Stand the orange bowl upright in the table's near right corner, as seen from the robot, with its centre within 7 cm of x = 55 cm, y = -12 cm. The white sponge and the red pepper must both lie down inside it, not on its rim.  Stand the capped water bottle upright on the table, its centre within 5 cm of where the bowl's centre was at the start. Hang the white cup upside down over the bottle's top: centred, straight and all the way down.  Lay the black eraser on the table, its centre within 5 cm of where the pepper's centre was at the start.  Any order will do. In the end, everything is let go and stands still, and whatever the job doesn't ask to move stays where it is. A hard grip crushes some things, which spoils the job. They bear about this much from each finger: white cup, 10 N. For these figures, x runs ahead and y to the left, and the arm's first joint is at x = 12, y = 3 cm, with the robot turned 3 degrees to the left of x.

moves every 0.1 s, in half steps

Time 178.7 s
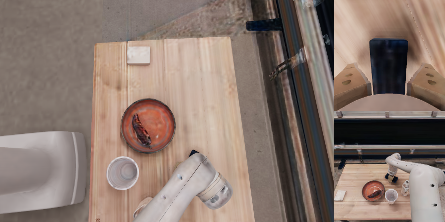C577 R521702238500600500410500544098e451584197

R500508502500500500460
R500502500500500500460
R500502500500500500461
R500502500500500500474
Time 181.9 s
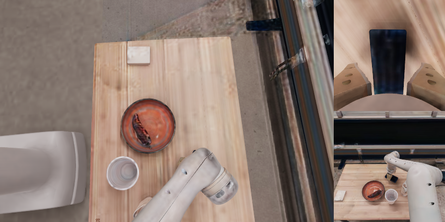C577 R524700241500600501412500548104e452584200

R500522500500500500460
R500508500500500500460
R500502500498500500460
R500502500498500500462
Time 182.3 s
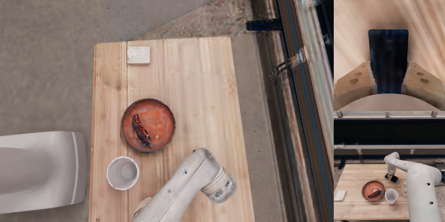C577 R524701241500600500413500549058e452586200

R500502500500500500474
R498502500500500500477
R498502500500500500477
R500500500500500500477
R500484500
R500468500
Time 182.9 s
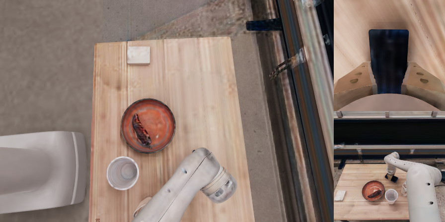C577 R524700241500600500413500549058e452585200

R502440500
R502420500
R504412500
R506410500
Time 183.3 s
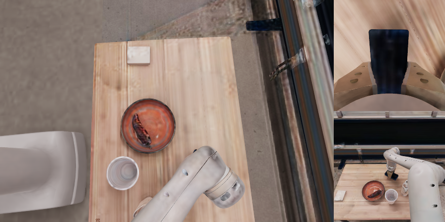C577 R523686241499600500412499548058e449578200

R506424500
R506436500
R504464500
R504482502
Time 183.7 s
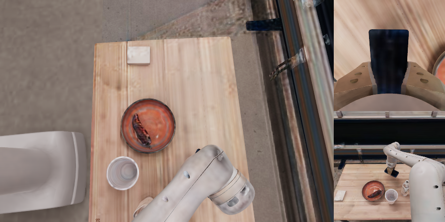C577 R524677241500600500413500549058e447573200

R500494502
R500494502
R500496500
R502494500
R502496500
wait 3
R488502533500492502490e505500512
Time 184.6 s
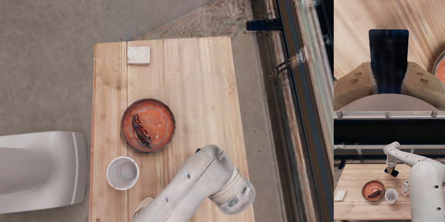C577 R524676242500600500412500548058e447573201

R450512624500470504490e516498545
R394522733500440506490e527498590
R330520810502418506490e531496628
R382508700502446504490e518496587
